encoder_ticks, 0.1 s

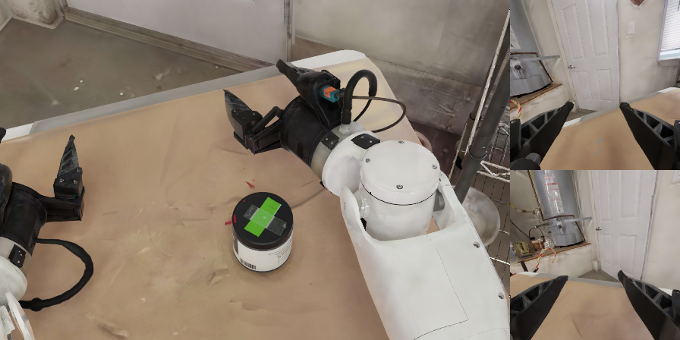R joints -67 -98 104 -70 -12 13 20, 684 -178 109, 96 18 -19, 17 -98 -8, 81. L joints 58 -95 -105 -56 23 1 -36, 693 102 115, 88 -45 -16, -46 -88 -10, 82. Camera 184 54 716, 51 -24 -83, -42 -91 0
1288,929,3233,1252,1913,2198,2277,81,2703,963,851,1406,2312,2060,1637,82

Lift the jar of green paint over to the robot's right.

1270,979,3213,1179,1901,2291,2367,81,2749,958,872,1330,2312,2102,1566,82
